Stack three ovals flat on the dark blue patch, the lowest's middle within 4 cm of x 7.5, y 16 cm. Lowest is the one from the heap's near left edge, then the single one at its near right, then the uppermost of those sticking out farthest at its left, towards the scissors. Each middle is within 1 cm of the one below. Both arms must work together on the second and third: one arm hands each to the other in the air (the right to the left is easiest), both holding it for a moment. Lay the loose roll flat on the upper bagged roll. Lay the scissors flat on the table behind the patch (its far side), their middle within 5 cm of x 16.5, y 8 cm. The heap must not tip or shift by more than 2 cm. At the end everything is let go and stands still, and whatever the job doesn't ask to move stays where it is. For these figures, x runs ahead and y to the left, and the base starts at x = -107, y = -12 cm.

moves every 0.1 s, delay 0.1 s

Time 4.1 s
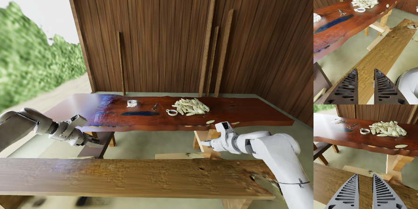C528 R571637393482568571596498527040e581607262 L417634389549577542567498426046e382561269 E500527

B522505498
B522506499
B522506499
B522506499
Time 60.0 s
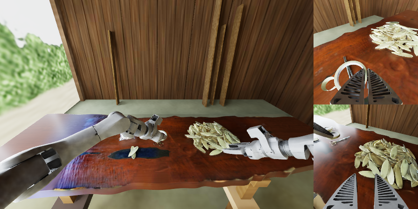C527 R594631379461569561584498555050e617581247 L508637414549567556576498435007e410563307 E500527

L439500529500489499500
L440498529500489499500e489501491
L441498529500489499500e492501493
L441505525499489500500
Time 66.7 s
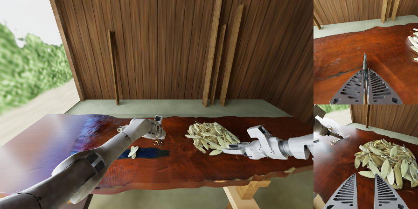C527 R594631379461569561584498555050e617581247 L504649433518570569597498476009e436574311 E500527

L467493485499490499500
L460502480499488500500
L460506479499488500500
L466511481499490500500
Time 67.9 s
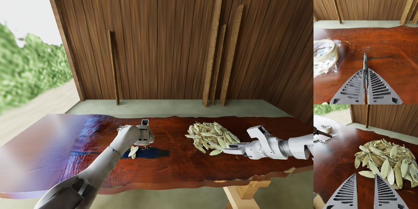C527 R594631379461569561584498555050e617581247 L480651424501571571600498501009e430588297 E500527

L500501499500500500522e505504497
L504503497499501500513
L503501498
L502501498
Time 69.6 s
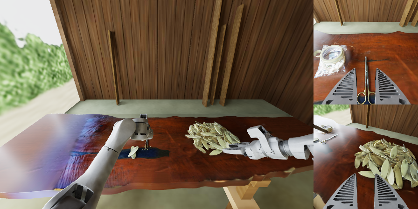C527 R594631379461569561584498555050e617581247 L479637417501570571600498501060e433592293 E500527

L503483489500500500514
L502493494499500500507
L502498497
hold
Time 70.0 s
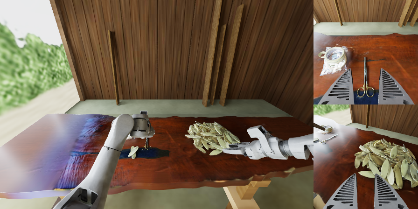C527 R594631379461569561584498555050e617581247 L480631413501571571600498501079e437594291 E500527

hold
hold
hold
hold
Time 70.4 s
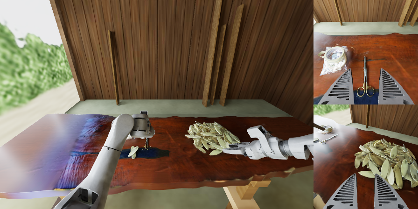C527 R594631379461569561584498555050e617581247 L480631413501571570600498501079e437594291 E500527

hold
hold
hold
hold
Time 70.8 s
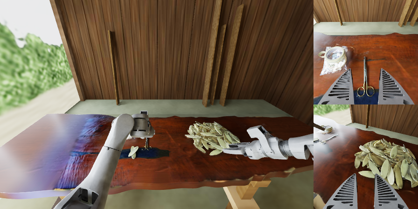C527 R594631379461569561584498555050e617581247 L480631413501571570600498501079e437595291 E500527

hold
hold
hold
hold
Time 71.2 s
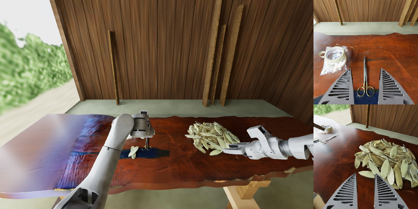C527 R594631379461569562584498555050e617581247 L480631413501571570600498501079e437595291 E500527

done
